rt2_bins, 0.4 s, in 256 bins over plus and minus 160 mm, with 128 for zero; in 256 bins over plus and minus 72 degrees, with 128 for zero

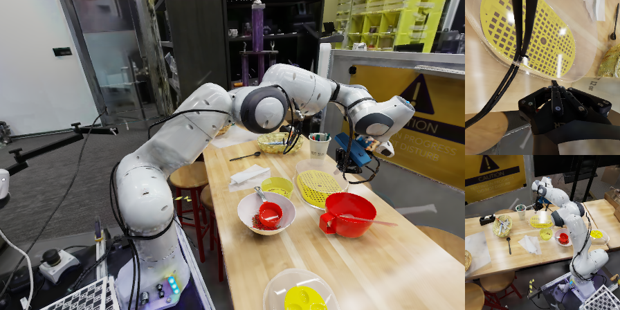R 714 5 34, -14 44 -89, 7 90 43, 0. Camera -4 -505 551, 39 79 -47, 88 -47 -6

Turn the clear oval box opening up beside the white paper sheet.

0 128 128 128 128 128 128 254
